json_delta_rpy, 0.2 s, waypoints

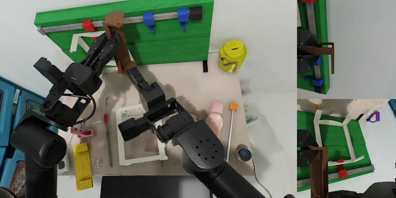R 444 -13 249, 77 57 -29, 38 -3 93, 6. L 495 11 368, 90 -42 -11, -40 -91 13, 16. Camera 150 -205 829, 32 21 -93, 3 -98 -21

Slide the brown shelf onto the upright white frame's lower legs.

{"right": {"position": {"x": 0.3, "y": 0.2, "z": 0.1}, "grip": 0.00}, "left": {"position": {"x": 0.1, "y": 0.2, "z": 0.2}, "grip": 0.00}}
